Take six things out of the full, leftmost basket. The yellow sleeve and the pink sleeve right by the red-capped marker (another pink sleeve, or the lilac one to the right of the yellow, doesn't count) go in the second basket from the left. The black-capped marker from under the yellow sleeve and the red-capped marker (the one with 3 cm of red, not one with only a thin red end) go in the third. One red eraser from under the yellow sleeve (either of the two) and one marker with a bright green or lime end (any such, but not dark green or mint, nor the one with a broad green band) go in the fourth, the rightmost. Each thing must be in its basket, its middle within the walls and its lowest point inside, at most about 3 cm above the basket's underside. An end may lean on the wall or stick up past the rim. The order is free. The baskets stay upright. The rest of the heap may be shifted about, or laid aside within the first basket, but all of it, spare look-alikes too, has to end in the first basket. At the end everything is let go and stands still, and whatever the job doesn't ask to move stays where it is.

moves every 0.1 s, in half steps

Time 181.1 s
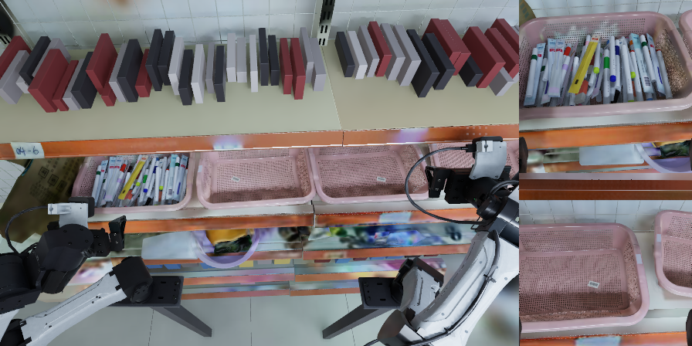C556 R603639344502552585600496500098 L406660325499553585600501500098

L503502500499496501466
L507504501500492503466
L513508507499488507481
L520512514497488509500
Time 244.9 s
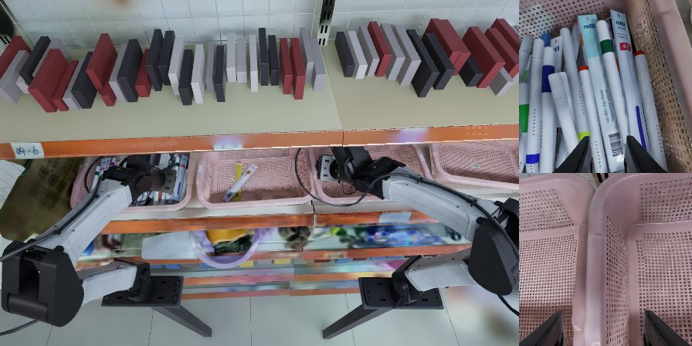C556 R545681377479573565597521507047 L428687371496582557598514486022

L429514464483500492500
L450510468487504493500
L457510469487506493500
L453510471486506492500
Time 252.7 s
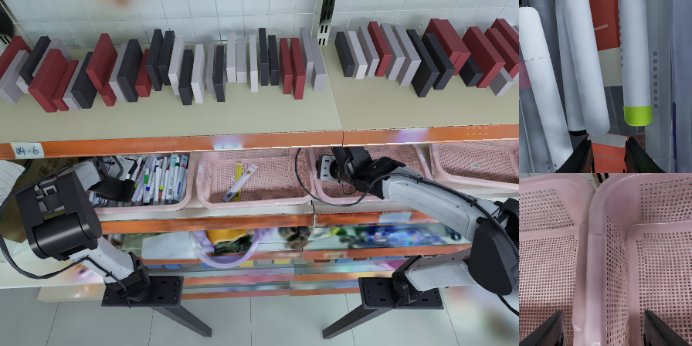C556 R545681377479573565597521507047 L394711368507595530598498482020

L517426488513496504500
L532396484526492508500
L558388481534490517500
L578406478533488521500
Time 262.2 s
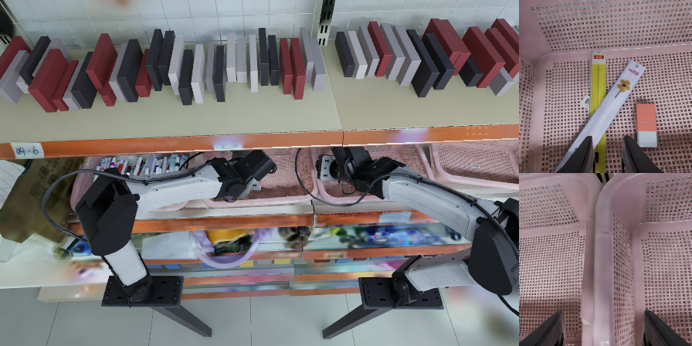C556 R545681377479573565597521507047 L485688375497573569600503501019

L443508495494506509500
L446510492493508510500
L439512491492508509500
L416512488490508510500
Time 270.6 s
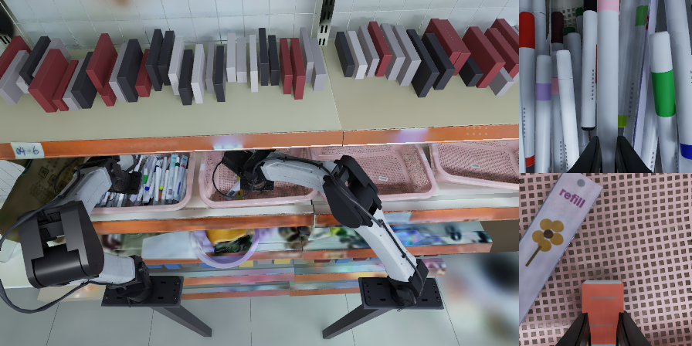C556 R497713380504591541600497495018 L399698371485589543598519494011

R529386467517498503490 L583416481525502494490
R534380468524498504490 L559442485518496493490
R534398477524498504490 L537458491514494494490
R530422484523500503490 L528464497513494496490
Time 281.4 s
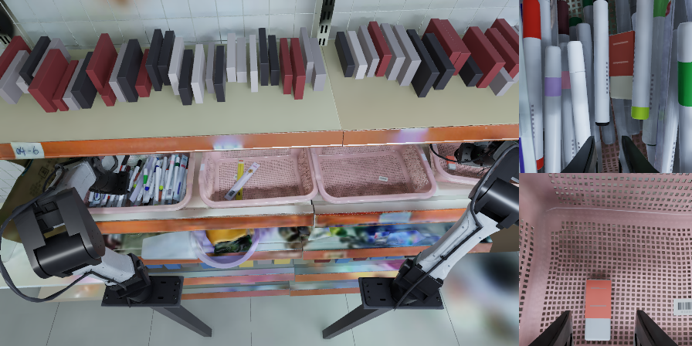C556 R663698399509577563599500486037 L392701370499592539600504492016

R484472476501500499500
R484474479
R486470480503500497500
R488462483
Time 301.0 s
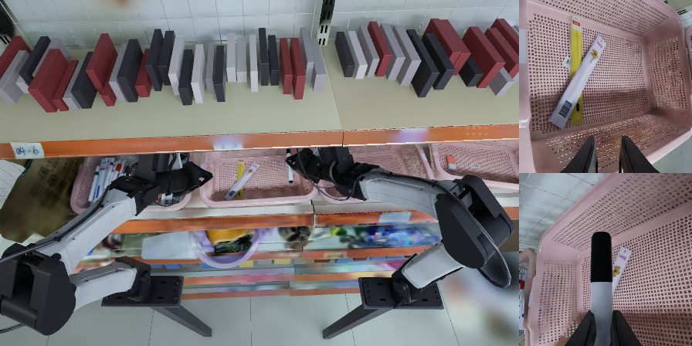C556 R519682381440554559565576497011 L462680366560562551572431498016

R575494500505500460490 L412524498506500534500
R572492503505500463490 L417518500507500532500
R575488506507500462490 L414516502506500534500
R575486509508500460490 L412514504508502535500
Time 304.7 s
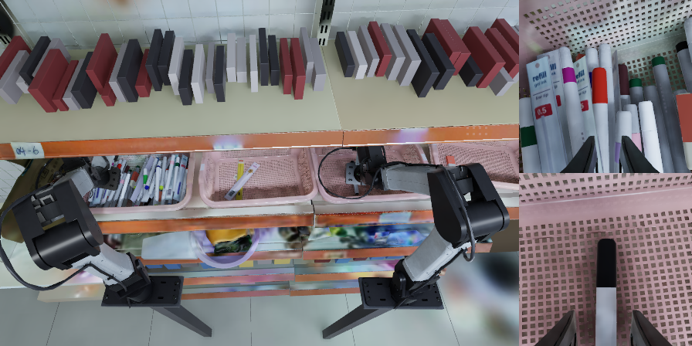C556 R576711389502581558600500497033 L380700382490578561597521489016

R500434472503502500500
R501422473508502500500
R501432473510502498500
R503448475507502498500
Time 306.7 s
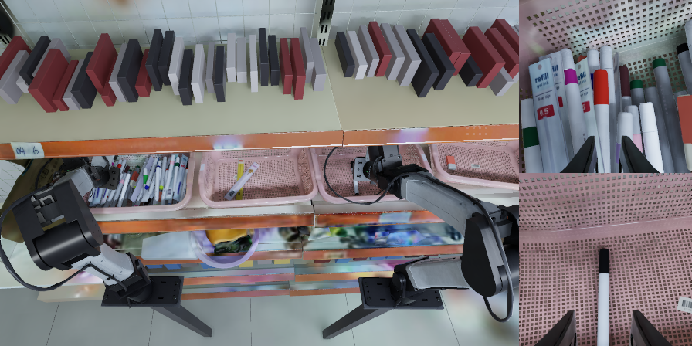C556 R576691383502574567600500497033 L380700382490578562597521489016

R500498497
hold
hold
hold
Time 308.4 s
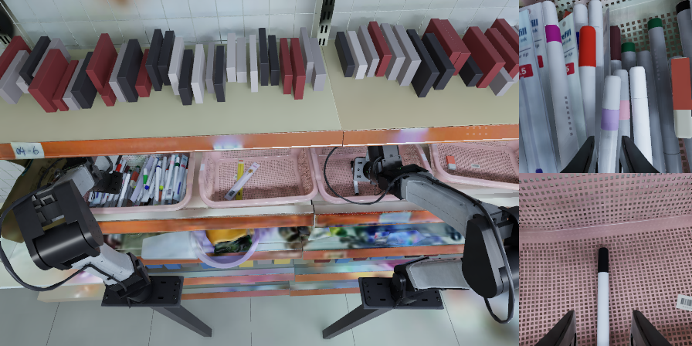C556 R576691383503574567600500496033 L381704376488586550598518492016

L503524506
L504518504
L504518501
L506518500
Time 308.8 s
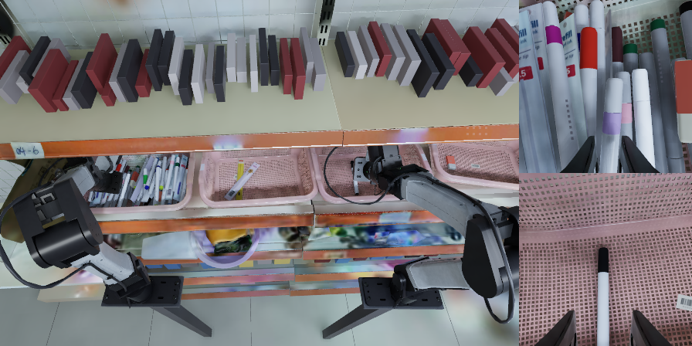C556 R576691383503574567600500496033 L381704377488586550598519492016

L506518500
L506518500
L504514499
L504510496
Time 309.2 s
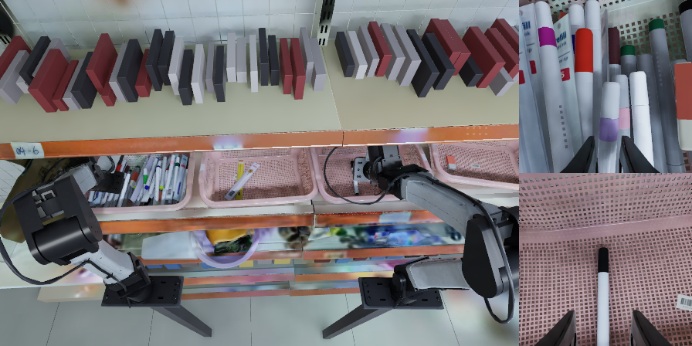C556 R576691383503574567600500496033 L381706378488586549598519491016

L503506494
L503506494
L501504496
hold
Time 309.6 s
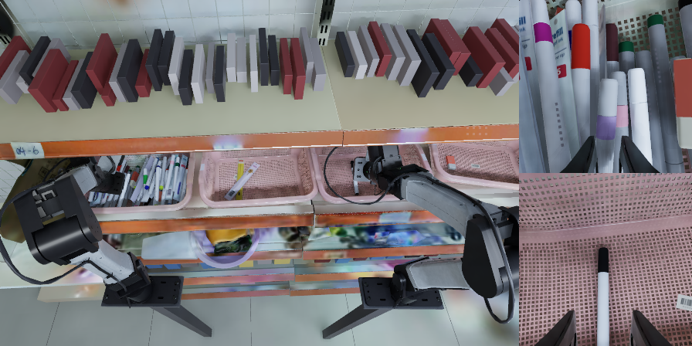C556 R576691383503574567600500496033 L381706377488586549598519491016

hold
hold
R479494496499500510513 L497502497
R459488491497498520513 L491502494499502499500
R433482485498498534507 L486502497
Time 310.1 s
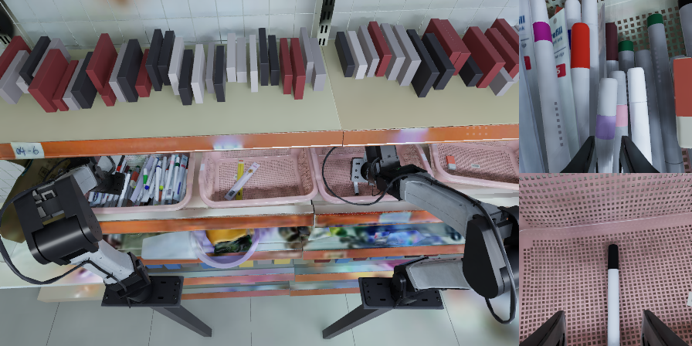C556 R573692382499575567600504497045 L381706377488587548598518491016

R419472483498500545500 L483500500
R435470489499502538500 L486496503
R432468490498502542500 L482490507
R425464491498502545500 L475486509
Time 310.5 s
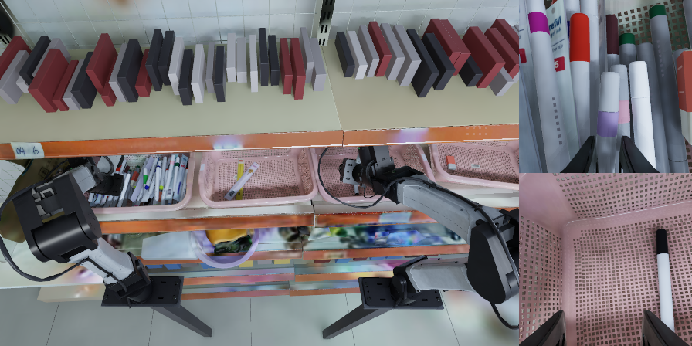C556 R563690379485575565598521498045 L381708376491587548598516490016

R433464494498502540500 L475486509
R426458495501502542500 L473486510
R422452497501504548500 L470486513503502506500
R432454501503502542500 L470486513503500506500
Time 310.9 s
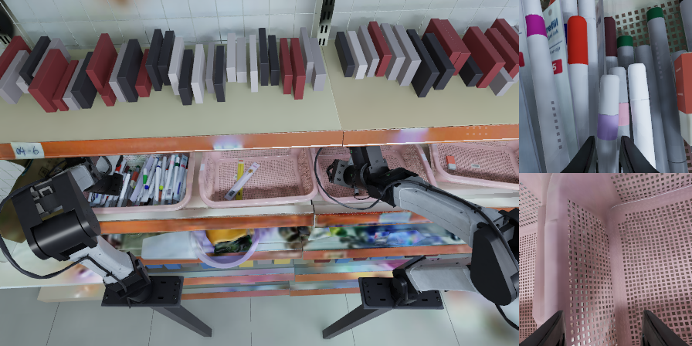C556 R552688375472573563592538498045 L380708377493588548598514489016

R426450501503502545500 L470486513503500508500
R419450500503502548500 L472486512503500508500
R431456499503502542500 L473486510503500508500
R425458500501500545500 L472490514503498508500
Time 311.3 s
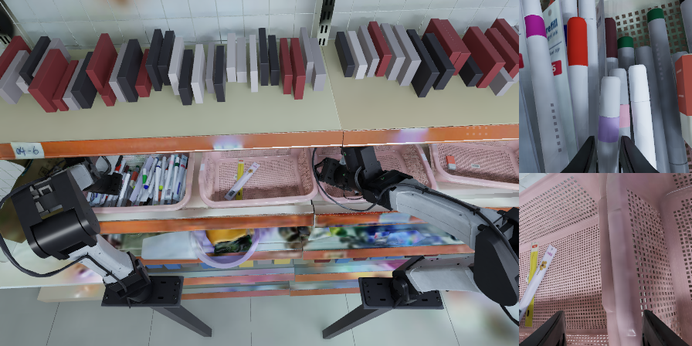C556 R542685374459567562585553498045 L380708377493588548598514489016

R422460500501502548500 L473494519503498508500
R435468498500500540500 L475494517503498508500
R429474498498500542500 L478498517503498508500
R424476501496500544500 L479500519503498508500
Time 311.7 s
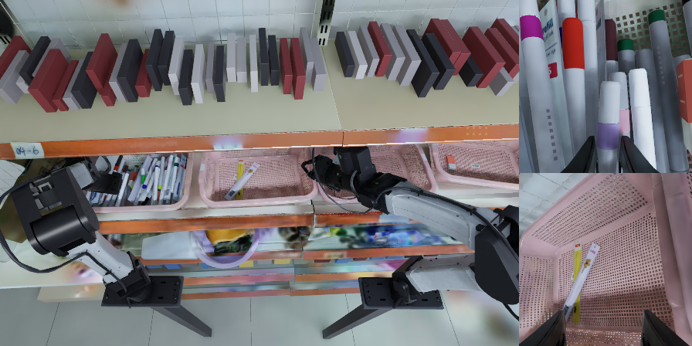C556 R533680373447558563573568499045 L379709378493588548598514489016

R435480501496500538500 L479498519503498508500
R429474501498498542500 L483498517503498506500
R424468504499498547500 L487502513
R435472504500498540500 L489502511
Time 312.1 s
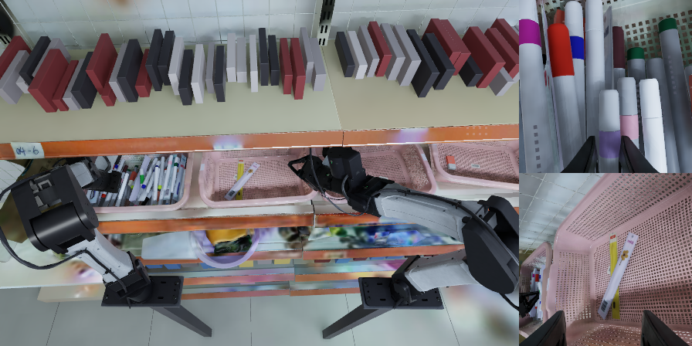C556 R520678372436547560558582498045 L378709380492587549598515489016

R439472502500498537500 L490500510
R443468504500500537500 L490498507
R456472505500500528500 L490498507
R472482506500500520500 L490498507
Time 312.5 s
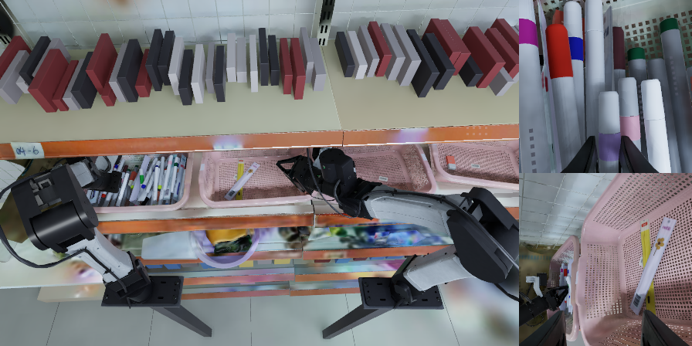C556 R513676371429538559546589497045 L378710380492587549598515489016

R489484509502502513500 L490498507
R494488509503500508500 L492498506
R496494507 L493498504501500504484
R496500504 L494498503501500504484
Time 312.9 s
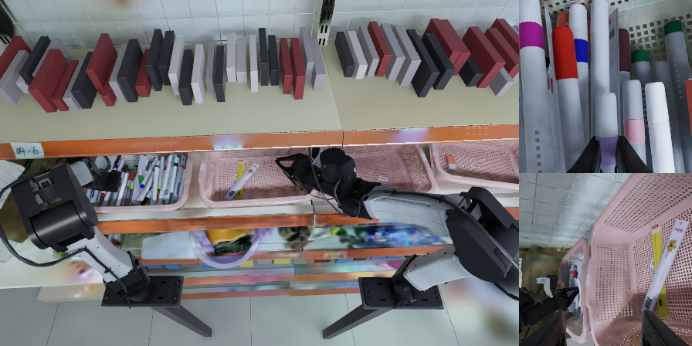C556 R512674372428535560542591498045 L377709381491587549598516490011

R499502504 L497498503500500503490
R500500503 L499498501500500503490
L499498501501500501490
hold
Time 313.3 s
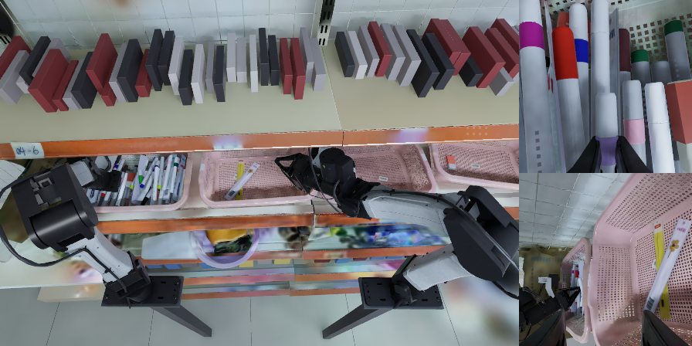C556 R512674372428534560542591499045 L377709381490587549598517490011

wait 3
L504482496
L508466491
L521442481504502499490
L535418473510502498490
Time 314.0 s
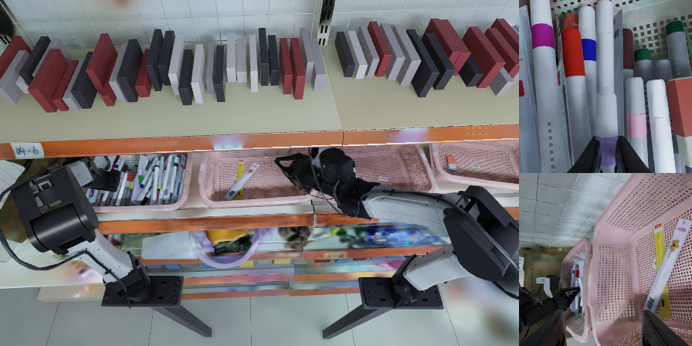C556 R511674372427534560542591499045 L377706380488586550598520491011

L538424473510504496490
L558438470507504490490
L573466465503504483490
L583476464500506480490
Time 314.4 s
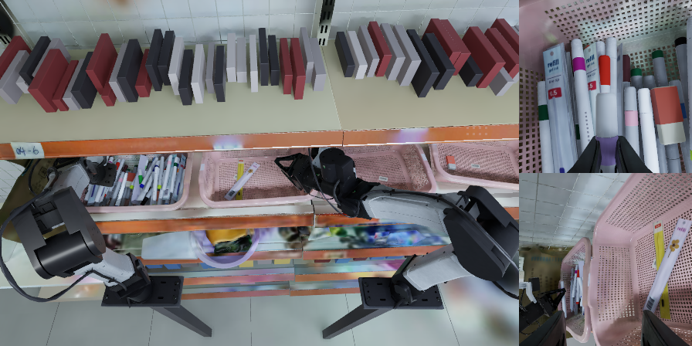C556 R511674372427534560542591499045 L380693379485581557597523492011

L579478465500506480490
L562488471498504482490
L558496472497504480490
L555502472497504480490
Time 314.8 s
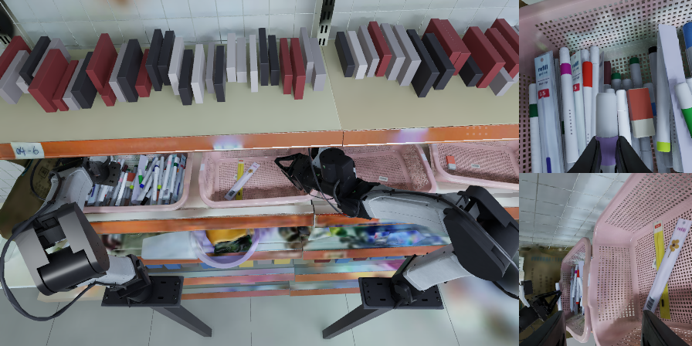C556 R511674372427534560542591499045 L385689377487580559597522492011

L556500474497504480490
L553498477498504482490
L552498478500506483490
L549500478498506484490
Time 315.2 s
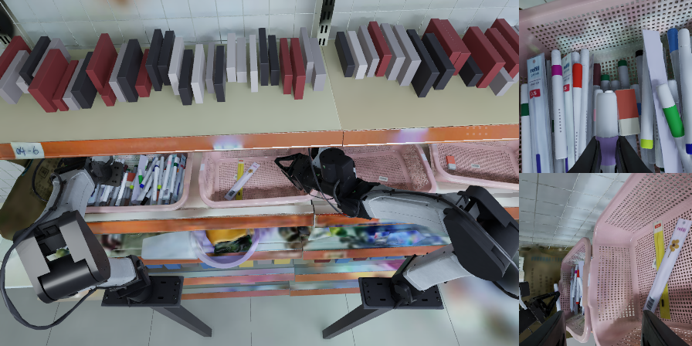C556 R511674372427534560542591499045 L388687377488579560598520493011

L548500477497506483490
L546500478497506483490
L541502478496504484490
L538504481497504486490
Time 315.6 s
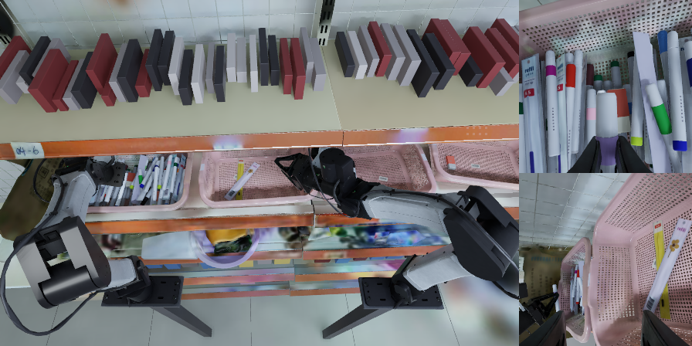C556 R511674372427534560542591499045 L390686376490579561598519493011

L534506483497504486490
L531508483496504487490
L529508481496506487490
L531508483496506487490
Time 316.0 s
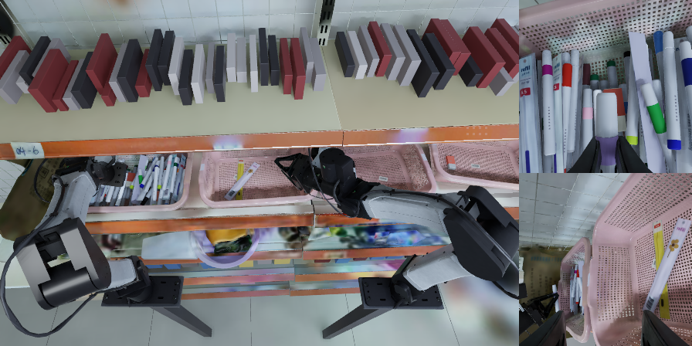C556 R512674372428534560542591498045 L392686375491579561598517492011

L527508484497506489490
L518506490497504492490
L511504494
L504502499
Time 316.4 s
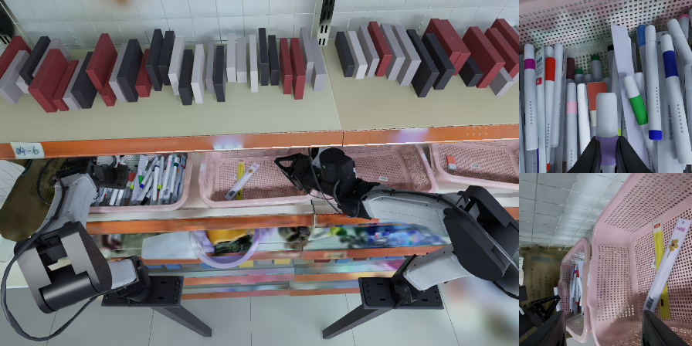C556 R512674372428534560542591498045 L395687374496580559599513490011

hold
hold
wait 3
L510512515500494497490
L523528528500488494490
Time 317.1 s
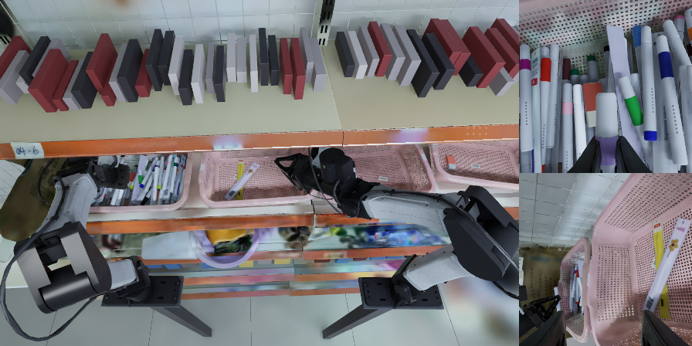C556 R512674372428534560542591498045 L396688374497580559599511490011

L534548542497482492490
L533562549493474490490
L516548544496474493490
L505540538497476497490
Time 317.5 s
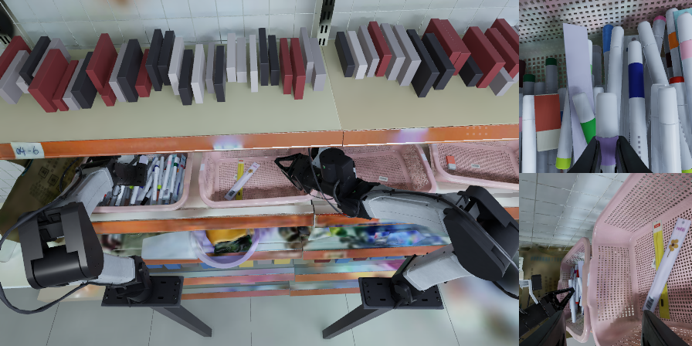C556 R512674372428534560542591498045 L404697379499584554600504495011

L500538534496480501490
L497530525497486503490
L493516518499490504490
L486498514504492504514
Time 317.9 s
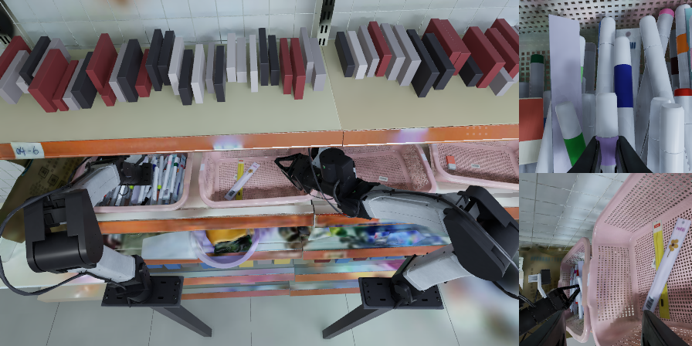C556 R512674372428534560542591498045 L406702382498586552600503500012

L486494514504494504514
L489496511503496506511
L487496510503496506500
L489498509
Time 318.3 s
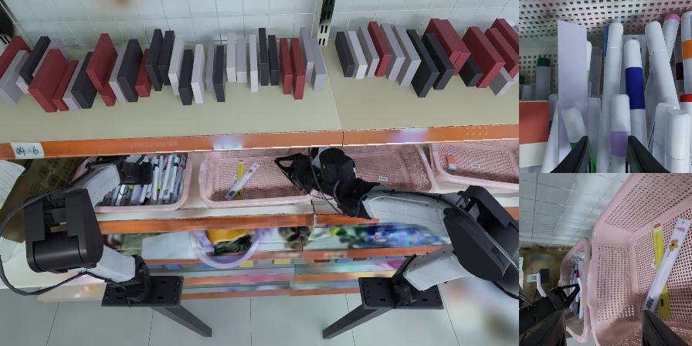C556 R512674372428534560542591498045 L405701382496585552600504501023

L493498507
L496474496504500501500
L500450486507500501500
L487430468506500508500
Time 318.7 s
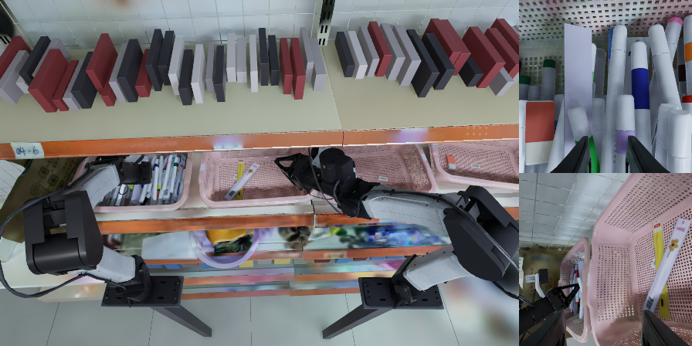C556 R512674372428534560542591498045 L405699382494584554600505502023

L474418455503500514500
L451446447490500524493
L436480440476498533493
L428508436467500537495
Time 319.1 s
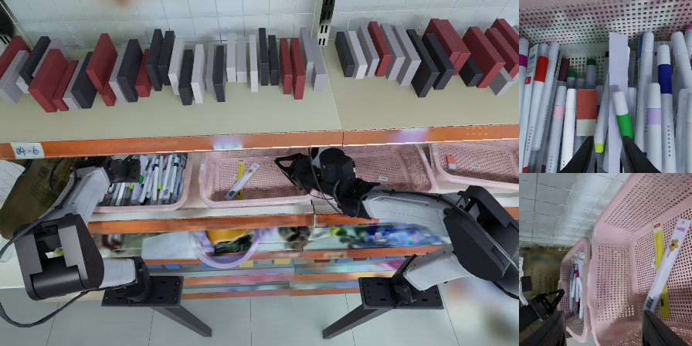C556 R512674372428534560542591498045 L399689378486582555599514505017

L428512436465500539500
L444506451474502530500
L450502460475502529500
L454500464478502526500
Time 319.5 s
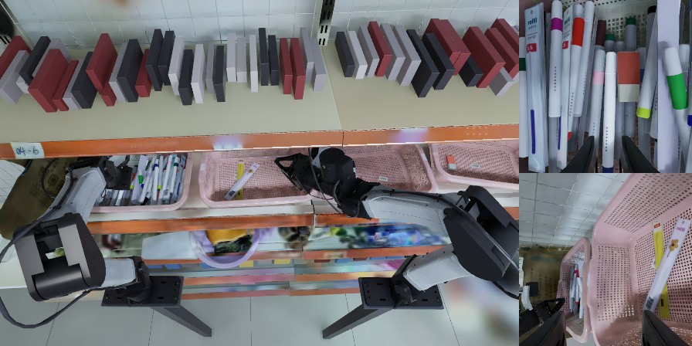C556 R512674372428534560542591498045 L389691371471585543595531503016

L454500467479502524500
L460502469480502520500
L469508478483502514500
L476512485485502510500
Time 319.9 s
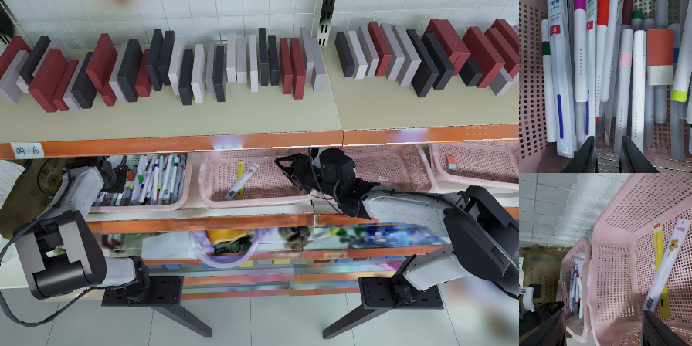C556 R512674372428534560542591498045 L384692368463585537592539501016

L480514489487502507500
L482512493489500506500
L482510496492500506500
L482508499492500506500
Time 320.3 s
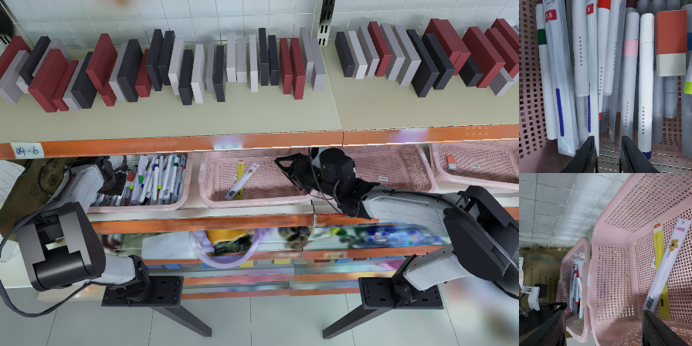C556 R512674372428534560542591498045 L382695367462587532591541499016

L483504500494500506500
L486500500
L489496500
L492494500
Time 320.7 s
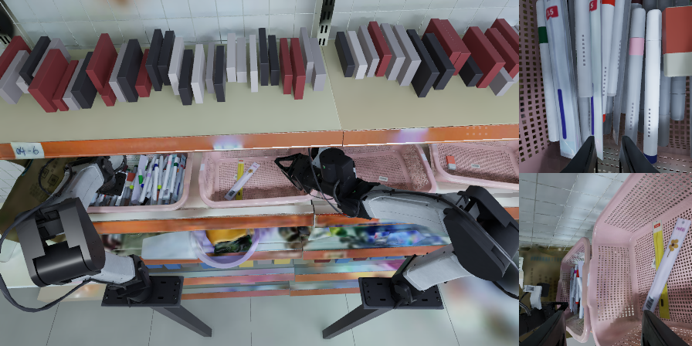C556 R512674372428534560542591498045 L381696367460586531591542499016

L493494499
L494496497
L494496497
L494496497
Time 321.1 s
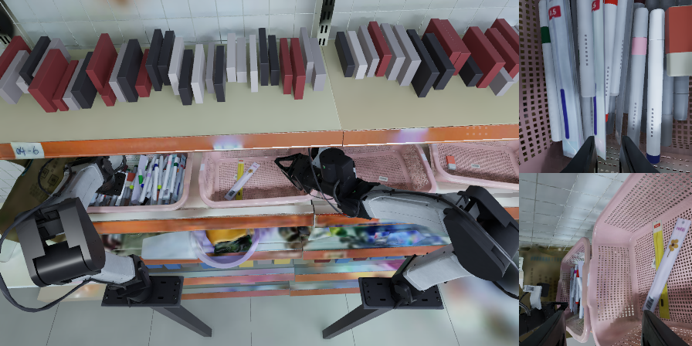C556 R512674372428534560542591498045 L380696367460586531590543499016

L497496497
hold
hold
hold
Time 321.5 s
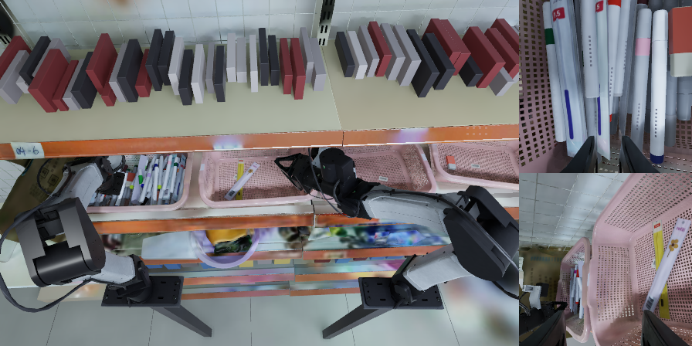C556 R512674372428534560542591498045 L380695367459586531590543499016

hold
L491518497
L479534499499496499500
L473550505
L476564510
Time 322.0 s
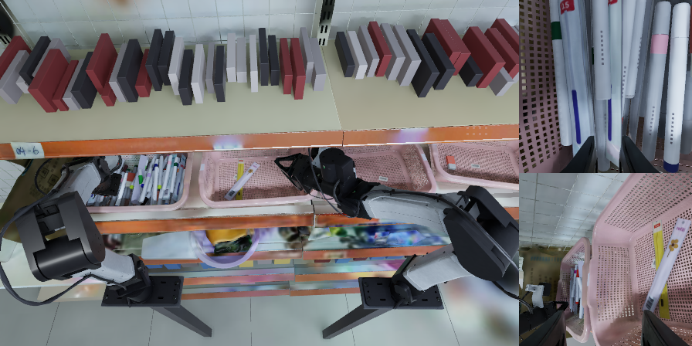C556 R512674372428534560542591498045 L376699367458586529590544501016

L486560511
L490546516
L496530513504504499500
L502520507
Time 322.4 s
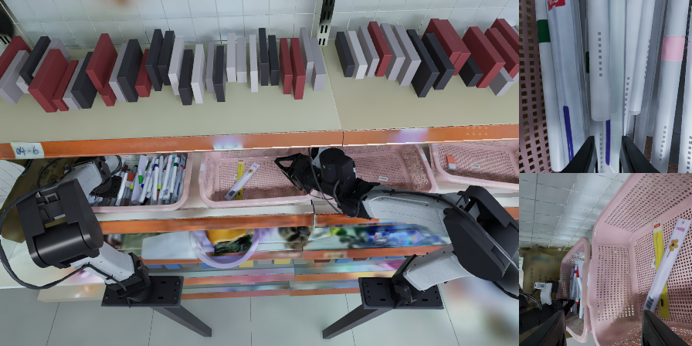C556 R512674372428534560542591498045 L373704369458586529590544500016

L506518500
L506518497
L506518497
L507518496
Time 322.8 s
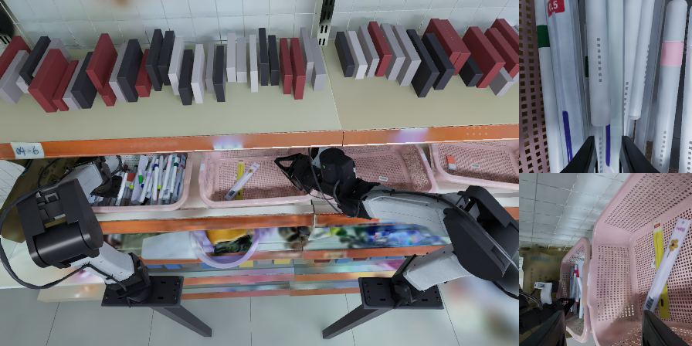C556 R512674372428534560542591498045 L374704370458586530590544500016

L506516494500500497484
L504512496500500497484
L499506496499498499495
L497502497
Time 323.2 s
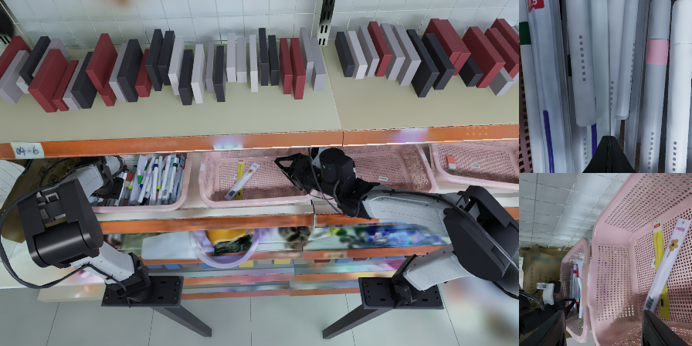C556 R512674372428534560542591498045 L375706369460586531591542499000

L497502497
L497500497
L500484494
L506466491
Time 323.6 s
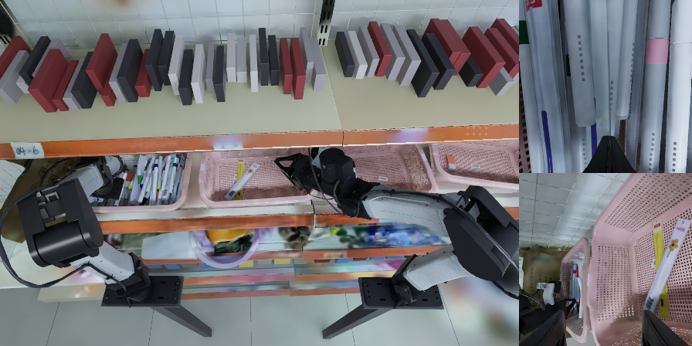C556 R512674372428534560542591498045 L375706369460587530591542499000

L521444481506502497500
L536422477515504493500
L552416481522506483500
L569432484521508467500
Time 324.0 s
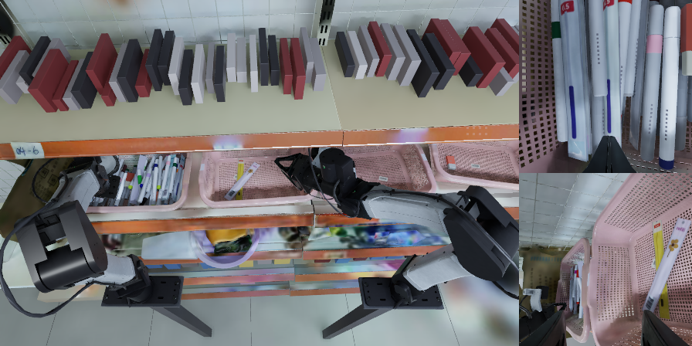C556 R512674372428534560542591498045 L378696366461585536591541501000

L572460484514508460500
L569468486511506460500
L551472497511504472500
L535472504510504481500
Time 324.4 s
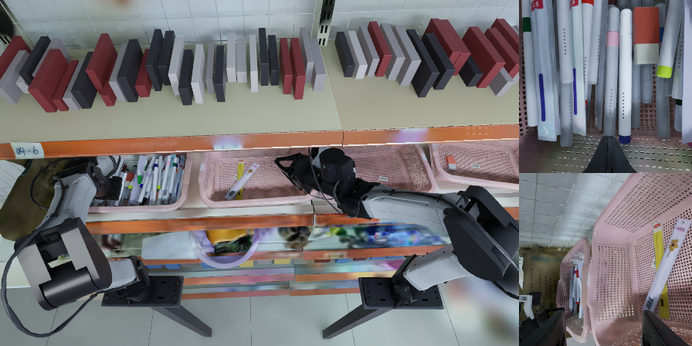C556 R512674372428534560542591498045 L385693363474588539596528500000

L524476507508502489500
L517476508508502491500
L514476511508502494500
L513474513508502494500
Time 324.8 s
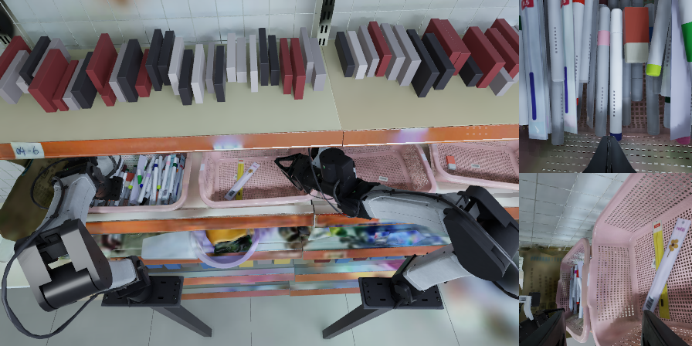C556 R512674372428534560542591498045 L386693363477589540597525500000

L510478510508502497500
L507486507506502497500
L507496501
hold
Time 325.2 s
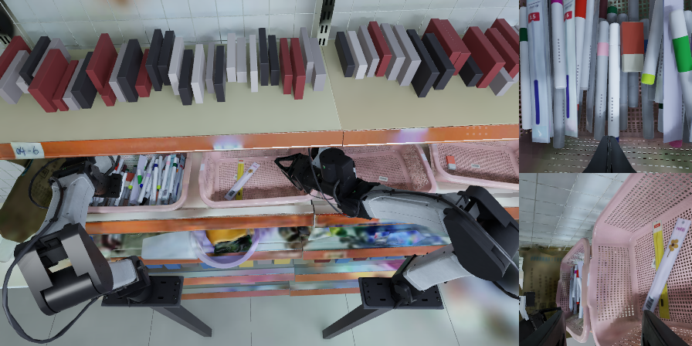C556 R512674372428534560542591498045 L387690363479588542597523501000

hold
hold
hold
L494504503497498509520
L492506503493498516520
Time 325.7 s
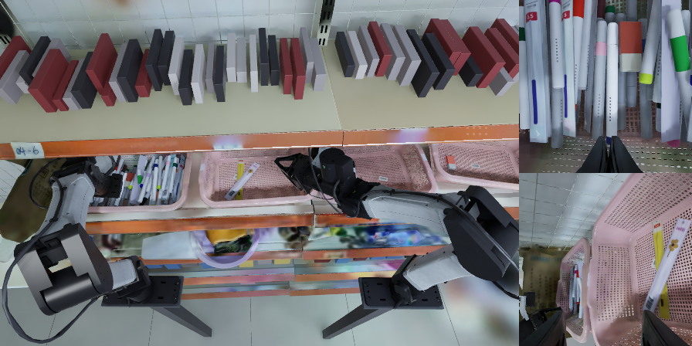C556 R512674372428534560542591498045 L387690364479588542597523500012

L484510504488496527515
L473514505485492536500
L466516506484488543500
L460514506485486547500
